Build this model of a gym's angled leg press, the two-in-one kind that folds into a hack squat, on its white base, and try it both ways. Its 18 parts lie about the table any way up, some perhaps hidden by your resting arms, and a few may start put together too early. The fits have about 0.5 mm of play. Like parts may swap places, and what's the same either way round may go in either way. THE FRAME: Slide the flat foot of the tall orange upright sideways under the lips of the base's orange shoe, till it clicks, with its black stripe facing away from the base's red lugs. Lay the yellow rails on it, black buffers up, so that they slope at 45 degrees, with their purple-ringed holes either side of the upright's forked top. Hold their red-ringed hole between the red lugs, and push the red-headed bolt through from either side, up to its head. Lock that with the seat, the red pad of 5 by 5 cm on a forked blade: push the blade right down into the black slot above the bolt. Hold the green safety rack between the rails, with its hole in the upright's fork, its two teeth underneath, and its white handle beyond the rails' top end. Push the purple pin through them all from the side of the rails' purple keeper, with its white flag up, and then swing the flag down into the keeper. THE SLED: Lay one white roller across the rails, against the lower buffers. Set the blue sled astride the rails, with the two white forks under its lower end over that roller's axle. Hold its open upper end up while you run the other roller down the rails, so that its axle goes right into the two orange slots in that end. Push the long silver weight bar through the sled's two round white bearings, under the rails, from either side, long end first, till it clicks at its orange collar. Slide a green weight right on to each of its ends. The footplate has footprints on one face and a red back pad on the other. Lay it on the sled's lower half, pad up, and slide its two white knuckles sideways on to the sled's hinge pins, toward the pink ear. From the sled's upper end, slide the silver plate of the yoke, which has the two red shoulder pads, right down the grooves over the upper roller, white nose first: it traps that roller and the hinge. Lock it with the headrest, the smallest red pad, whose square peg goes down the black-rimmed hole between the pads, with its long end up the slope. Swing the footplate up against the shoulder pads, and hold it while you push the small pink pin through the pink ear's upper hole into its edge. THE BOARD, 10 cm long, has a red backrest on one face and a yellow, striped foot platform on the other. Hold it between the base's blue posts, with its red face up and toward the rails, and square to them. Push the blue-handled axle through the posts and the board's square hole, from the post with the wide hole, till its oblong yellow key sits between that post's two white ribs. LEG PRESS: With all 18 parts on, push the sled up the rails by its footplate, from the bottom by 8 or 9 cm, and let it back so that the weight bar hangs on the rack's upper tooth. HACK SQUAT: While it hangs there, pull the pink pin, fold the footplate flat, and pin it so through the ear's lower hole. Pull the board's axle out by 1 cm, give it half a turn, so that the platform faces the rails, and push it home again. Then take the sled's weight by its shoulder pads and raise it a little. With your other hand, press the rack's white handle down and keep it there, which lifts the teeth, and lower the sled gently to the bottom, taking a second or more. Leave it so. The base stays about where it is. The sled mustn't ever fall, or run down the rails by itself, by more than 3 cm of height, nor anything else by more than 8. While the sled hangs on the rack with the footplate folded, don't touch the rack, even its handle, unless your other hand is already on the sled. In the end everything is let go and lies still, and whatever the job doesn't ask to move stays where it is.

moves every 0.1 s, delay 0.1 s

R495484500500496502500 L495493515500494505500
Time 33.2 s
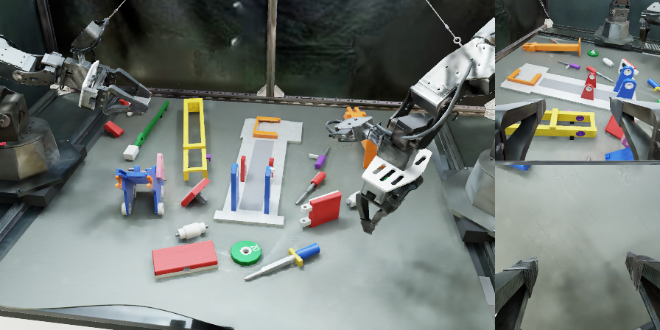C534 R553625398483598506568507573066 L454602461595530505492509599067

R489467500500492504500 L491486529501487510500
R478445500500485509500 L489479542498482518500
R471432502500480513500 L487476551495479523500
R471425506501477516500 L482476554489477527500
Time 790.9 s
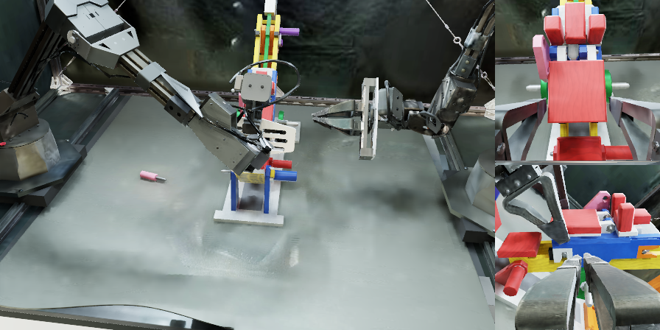C534 R532606453401501513508429570000 L506613458512526596401498514066

L501494499498500497500
L501493499
L501493499
L500493499
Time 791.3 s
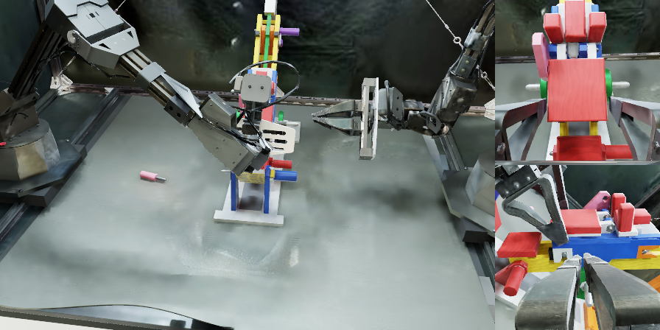C534 R532606453401501513508429570000 L506614458513526596401498514066

L500493499
L500492499
L500492499
L500492500
L500492500
L500492499
L500494500
L500497500
hold
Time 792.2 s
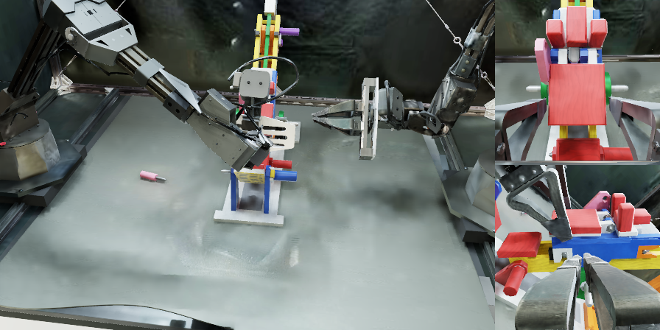C534 R532606453401501513508429570000 L506612458513527595401500514066

hold
hold
L500499499500500500460
L500499499500500500460
L500499500500500500460
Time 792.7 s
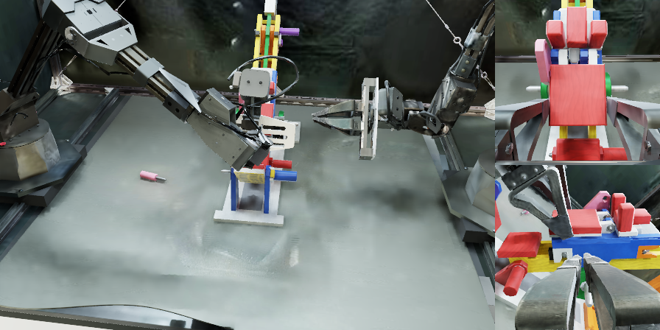C534 R532606453401501513508429570000 L506612458513527595401500513057

L500499499500500500460
L500499500500500500460
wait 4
R495500501 L500497498493500501490
R490500501 L500496495486500502490
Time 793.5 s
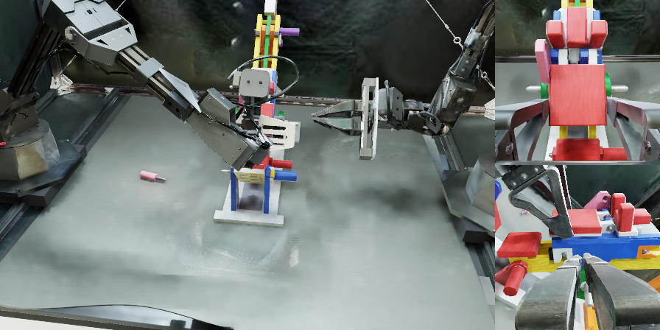C534 R532606453401501513508429570000 L506612458513528595401500513057

R486500501 L500495494481500502490
R485501500 L500493494479500502490
R486501501 L500493494479500502490
R487502501 L501493494481500501490
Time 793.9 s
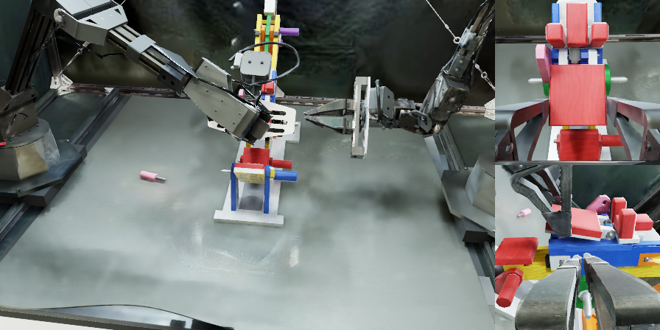C534 R528606453401501513508428569000 L505610456512548587401499514057

R490501501 L501496496486500501490
R491501501 L501495497487500501490
R490501501 L502495497487500501490
R490501500 L502495496487499501490
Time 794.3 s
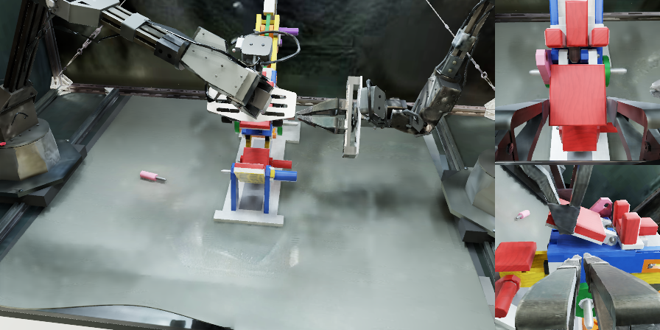C534 R524606454401501513508428569000 L505608455511563577401499514057

R493501499 L502495497486499501490
R496501500 L502494497485500501490
R498501500 L502494497486500501490
L502495497487500501490
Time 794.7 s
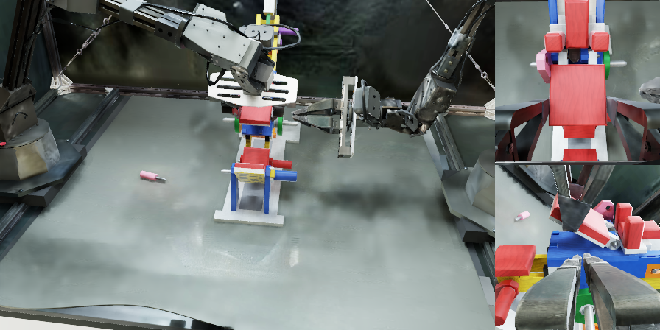C534 R522606454401501513508428569000 L505606454509575565401499514057

L502495498487500501490
L502495498488500501490
L502496499490499501490
L502496499490500500490
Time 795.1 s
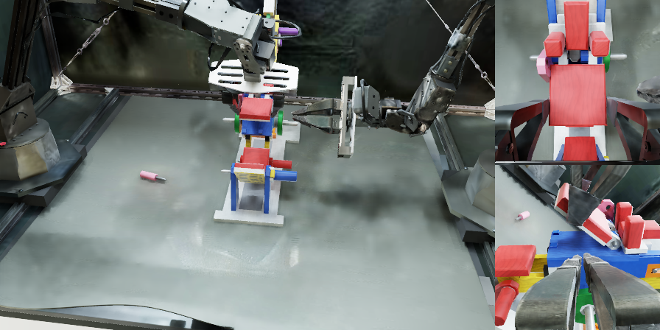C534 R522606454401501513508428569000 L505605454507584554401499514057

L502495499489500501490
L502495499488500501490
L502496499490499501490
L502495499490499501490
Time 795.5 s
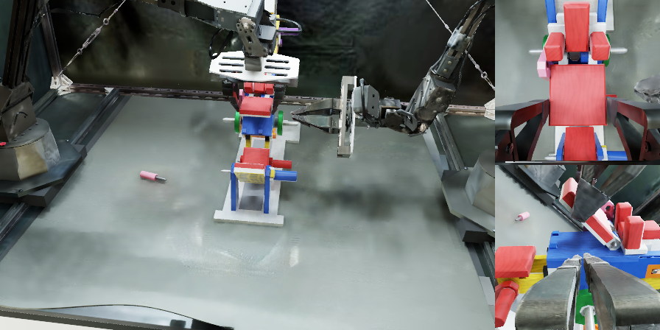C534 R522606454401501513508429570000 L505603454506590543401500514057

L502495500489500501490
L502495499488500501490
L502496500491500500490
L502498499495499500490
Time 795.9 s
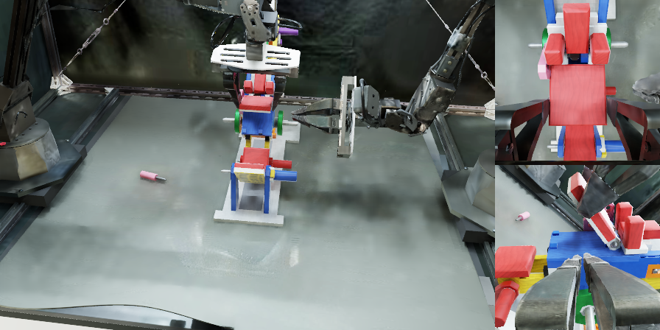C534 R522606454401501513508429570000 L505602454504595531401500514057

L502499499
L502500499
L503500499
L503500499
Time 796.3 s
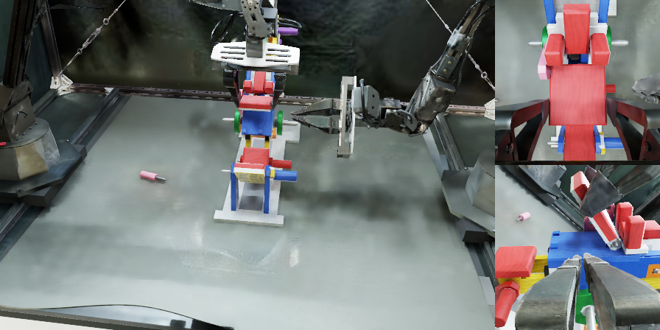C534 R522606454401501513508429570000 L505601454504596529401500513057

L503500499
L502500499
L502500499
L502500499
L502500499
L502500499
L502501499
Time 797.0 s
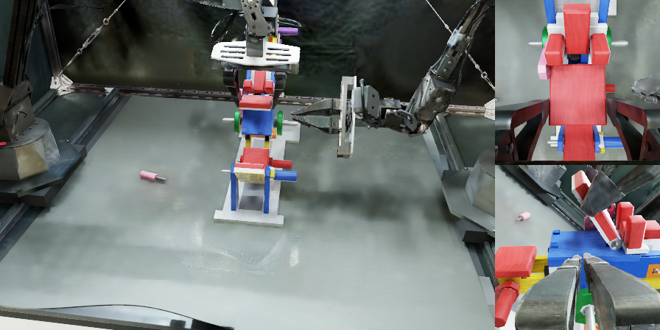C534 R522606454401501513508429570000 L505601454504596528401500513057

L502501500
hold
L501502500
L501502500
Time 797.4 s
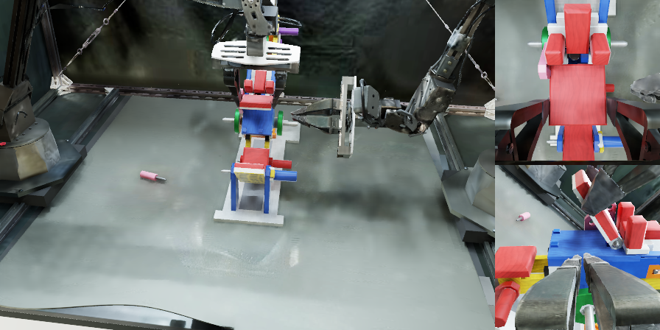C534 R522606454401501513508429570000 L505601454504596528401500513057

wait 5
R495500501
R491501501
R488500500
R488499500
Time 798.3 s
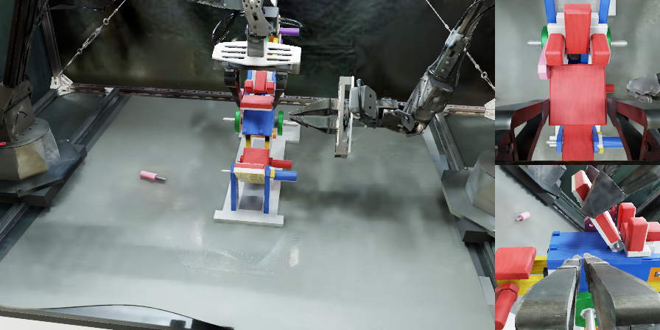C534 R520606454401502513508429570000 L505601454504596528401500513057

R489499501
R489500501
R490499501
R491499500
